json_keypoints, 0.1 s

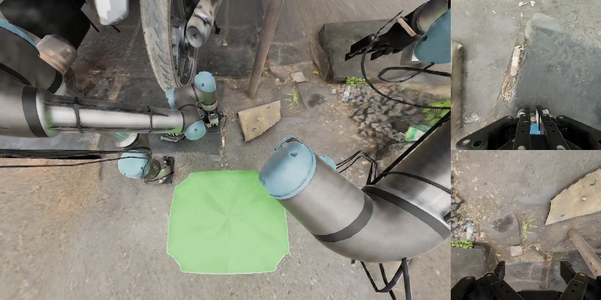R 373 -468 413, 48 0 -88, -3 100 -2, 88. L 285 94 73, 0 0 -100, -27 96 0, 13. Camera -110 6 744, 32 1 -95, 3 -100 -1
{"right": {"points": [314.7, -467.3, 518.1, 374.2, -521.3, 414.0, 371.1, -413.8, 412.0]}, "left": {"points": [285.7, 93.9, 192.9, 281.0, 110.2, 72.9, 290.0, 78.0, 72.8]}}

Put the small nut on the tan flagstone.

{"left": {"points": [300.3, 7.2, 193.1, 300.3, 17.4, 73.1, 300.0, -2.5, 73.1]}}
